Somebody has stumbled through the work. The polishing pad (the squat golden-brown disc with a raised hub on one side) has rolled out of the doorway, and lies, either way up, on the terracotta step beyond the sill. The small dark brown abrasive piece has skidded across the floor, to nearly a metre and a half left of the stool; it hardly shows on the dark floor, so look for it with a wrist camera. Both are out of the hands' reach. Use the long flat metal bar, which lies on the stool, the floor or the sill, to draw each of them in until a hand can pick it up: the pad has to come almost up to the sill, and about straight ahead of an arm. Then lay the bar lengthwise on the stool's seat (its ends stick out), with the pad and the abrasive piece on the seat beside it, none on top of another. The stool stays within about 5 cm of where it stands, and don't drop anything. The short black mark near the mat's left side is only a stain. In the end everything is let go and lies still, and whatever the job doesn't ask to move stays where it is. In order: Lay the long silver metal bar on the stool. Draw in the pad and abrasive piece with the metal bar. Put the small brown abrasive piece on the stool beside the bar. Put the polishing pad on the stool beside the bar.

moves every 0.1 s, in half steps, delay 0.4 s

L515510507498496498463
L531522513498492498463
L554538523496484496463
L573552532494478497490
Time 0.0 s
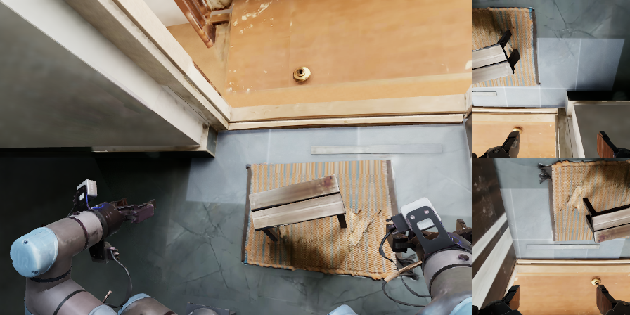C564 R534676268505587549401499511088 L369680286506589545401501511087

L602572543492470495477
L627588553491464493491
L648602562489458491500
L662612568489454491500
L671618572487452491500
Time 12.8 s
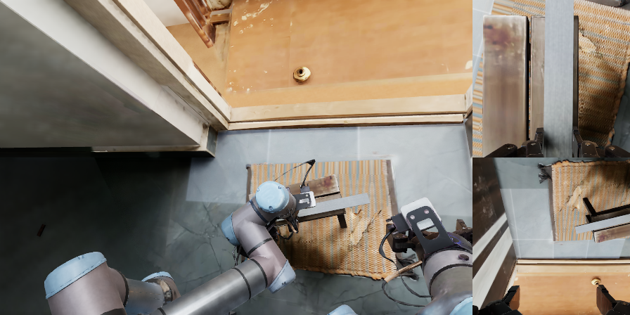C564 R534676268505587549401499511088 L455769286500600500515500401034

hold
L500506500
L500512500
L500520500
L500524500
L500526500
L500526500
L500518500500498500517
L500512500500498500517
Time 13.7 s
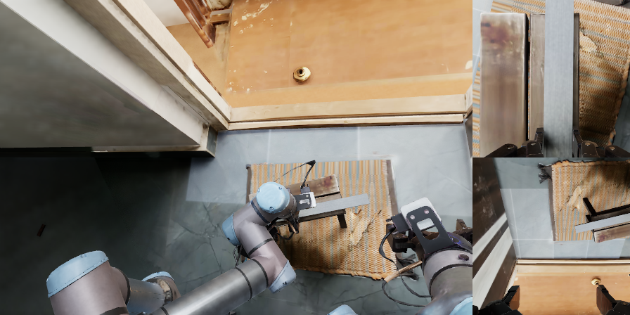C564 R534676268505587549401499511088 L455771286500600501515500401034

L500504500500498500517
L500500500500500500517
L500498500498500500514
hold
hold
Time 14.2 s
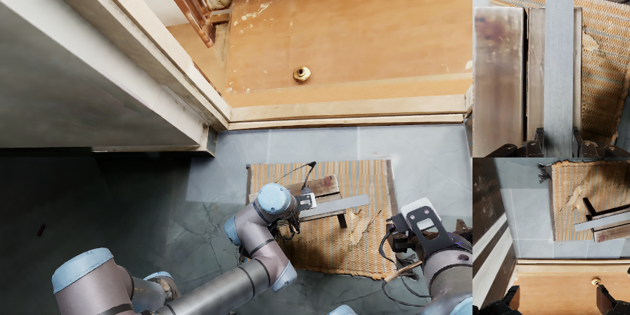C564 R534676268505587549401499511088 L455774286500600501516501401035

hold
L500486502
L500472502
L498466500503500486500
L498460500505500469500
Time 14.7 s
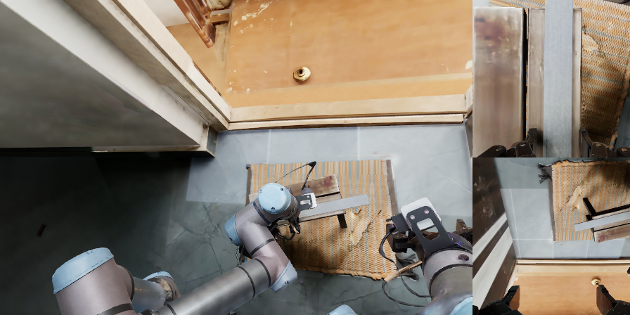C564 R534676268505587549401499511088 L455774286500600500516500401051

L496468500510500449500
L496474498512500431500
L494480499515500418500
L494482499517500412500
L492480497516500408500
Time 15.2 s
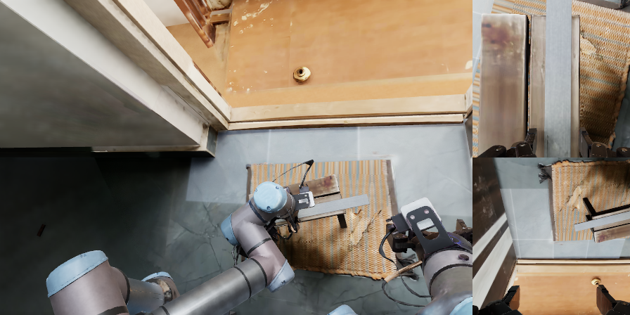C564 R534676268505587549401499511088 L455771286505600500516500401051

L490482497516500408500
L488482495515500414500
L488484495513502421500
L489498493511502441500
L490514495509502459500
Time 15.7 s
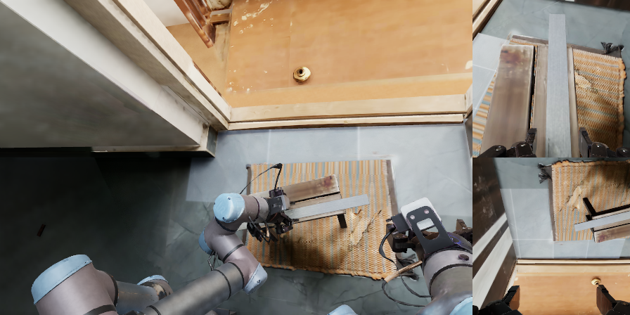C564 R534676268505587549401499511088 L455768286545589507516500401051

L492518495506500475500
L494516497503500488500
L496510496501500494500
L498506498
L498502498
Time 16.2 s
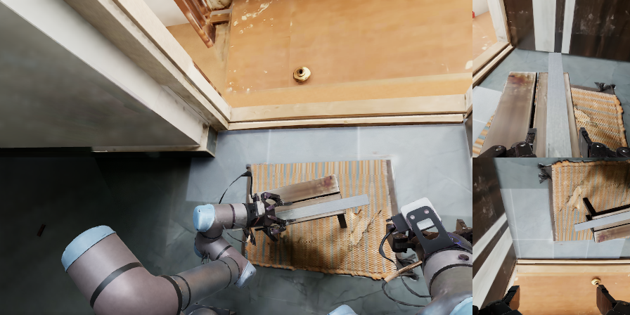C564 R534676268505587549401499511088 L454767286573567512516500401051

hold
hold
hold
L500502498
L500504498
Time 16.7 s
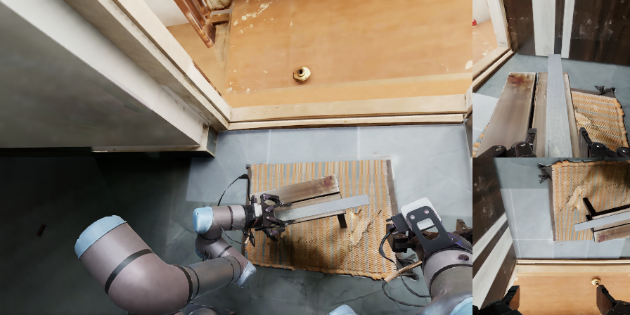C564 R534676268505587549401499511088 L454769286577563512516500401051

L500506498
L500508500
L500510500
L500510500
L500510500
L500508500
L500508500
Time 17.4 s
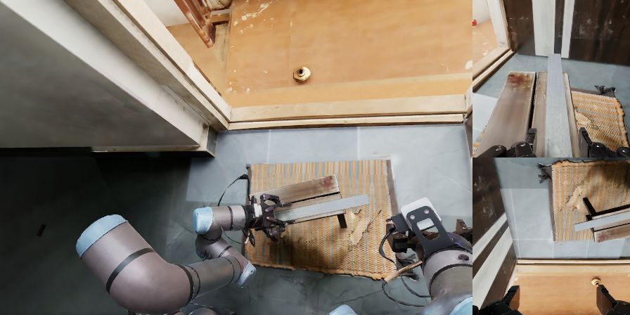C564 R534676268505587549401499511088 L454769286577563512516500401051

L500506500
L500506502
L500506502
L500506502
L500506502
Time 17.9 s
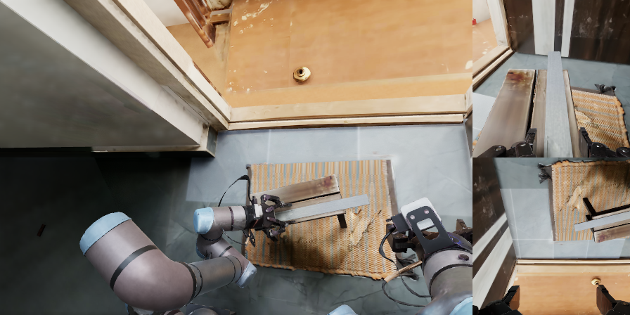C564 R534676268505587549401499511088 L453771286577563512516500401051

L502506500
L502508500
L502508500
L502508500
L502508500
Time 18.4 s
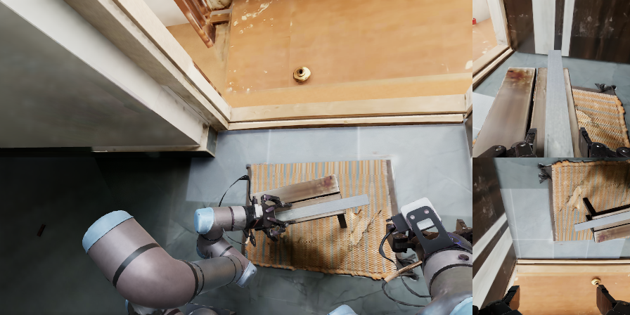C564 R534676268505587549401499511088 L453772286577563512516500401051

L502506500
L502506500
L502506502
L502506502
L500500500
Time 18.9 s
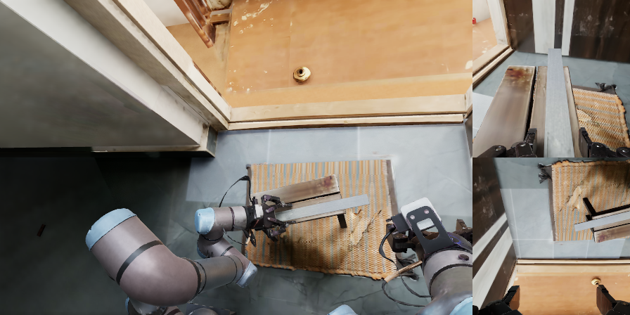C564 R534676268505587549401499511088 L453773286577563512516500401051

hold
L498498500
L498496500
L500494500
L500494500
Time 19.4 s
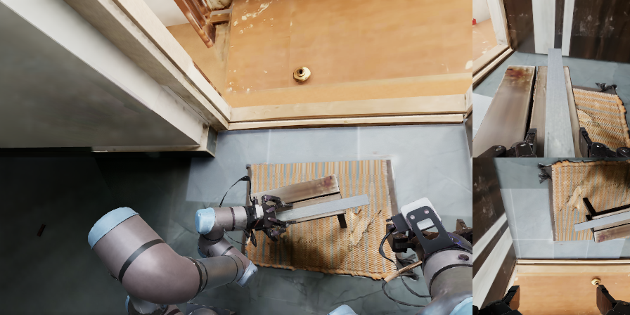C564 R534676268505587549401499511088 L454773286577563512516500401051

L500494500500500500460
L500494500500500500460
L500496500500500500460
hold
L500496500500500500462
L500498500500500500466
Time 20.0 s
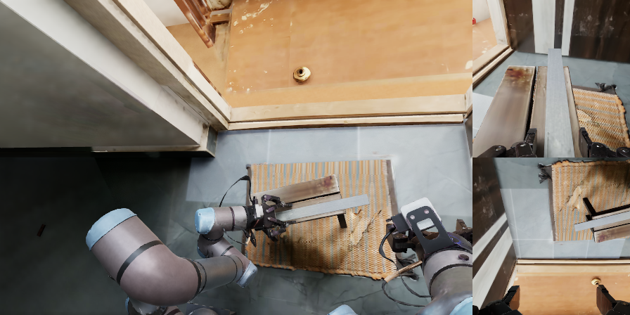C564 R534676268505587549401499511088 L453773286577563512516500401051

L500498500500500500466
L500498500502500500466
L500482502
L500466504
L501430510
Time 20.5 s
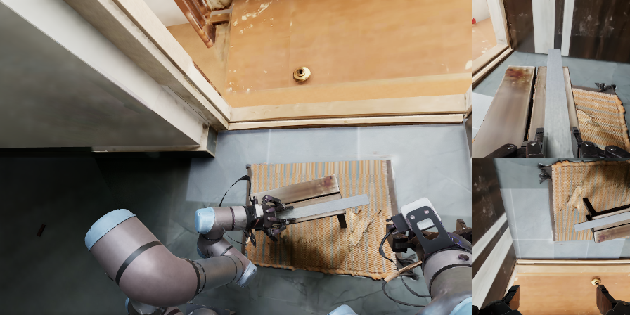C564 R534676268505587549401499511088 L453773286577563512516500401034

L499396516
L500354524
L501318530
L499296540504506504490
L498282550507512507490
L496294571516528519490
L494310589523542530490
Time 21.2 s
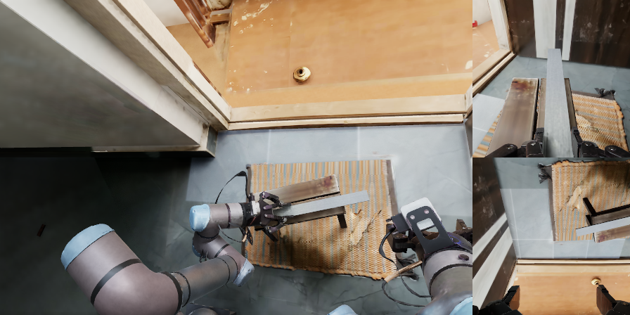C564 R534676268505587549401499511088 L453764287576563512516500401034

L491348603529556540490
L489380609534564547490
L488406613538570551490
L488422615539572553490
L490432619539574555490
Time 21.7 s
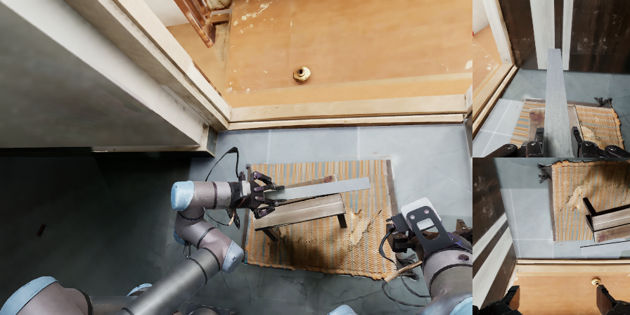C564 R534676268505587549401499511088 L453733297573568508506506400034

L490438619539576557490
L490440621541576557490
L492442621541576557490
L492442623541576557490
L493444625541576557490
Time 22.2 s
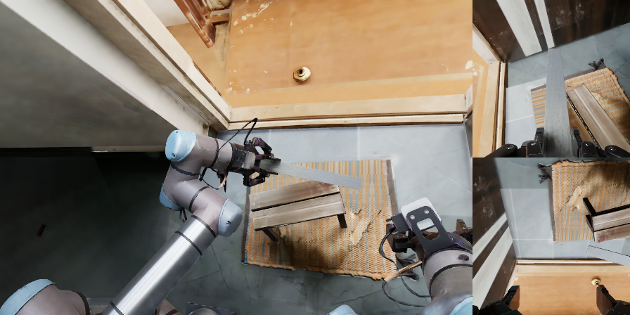C564 R534676268505587549401499511088 L452719315553585501467522408034

L493452629543576555490
L495458635545574552490
L496476645548574550490
L499490653552574546490
L500512665558574541490
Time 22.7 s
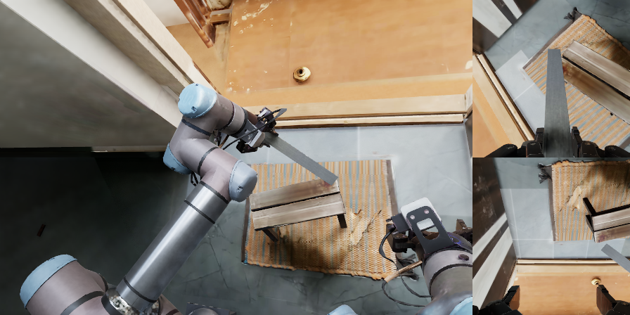C564 R534676268505587549401499511088 L451711333527596504428523434034

L503530674563572535490
L506552684567572528490
L506570690570570522490
L505592694570568516490
L505606694571564512490
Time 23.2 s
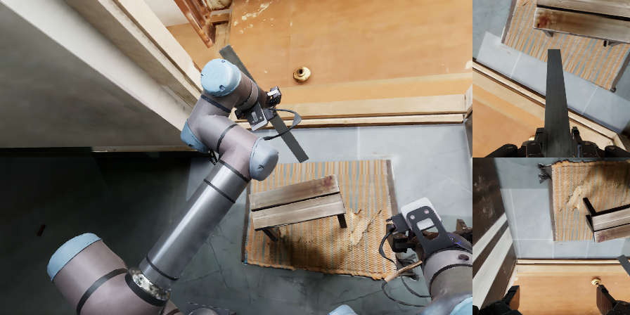C564 R534676268505587549401499511088 L450709355507597523405514472034

L506618692571562506490
L506626690568560502490
L506630688568560498490
L506632686568560496490
L506630686568560496490
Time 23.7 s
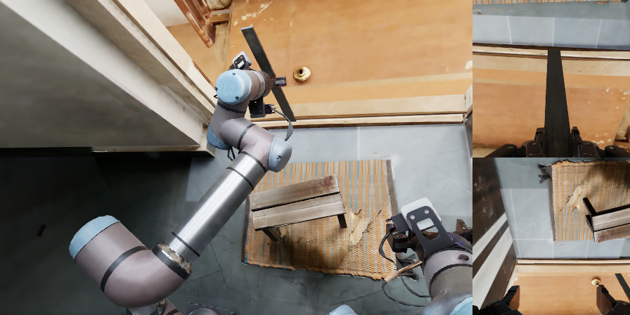C564 R534676268505587549401499511088 L451721384512584553401506513034

L506632684568560496490
L507642672560552497490
L506652660554546495490
L505654630538532497490
L505652604526522498490
